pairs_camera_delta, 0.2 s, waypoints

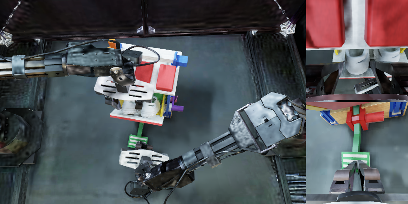R -44 147 822, -23 -25 94, 94 19 28, 0. L -72 17 709, 5 45 89, 98 15 -13, 44. Camera 837, -1 -39 -92

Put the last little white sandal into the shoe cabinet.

R: position x=+1 y=+1 z=+4 rotation rx=-0.1 ry=+0.4 rz=-0.2 | L: position x=+2 y=-6 z=+6 rotation rx=+0.3 ry=-0.8 rz=-0.8 grip=-44
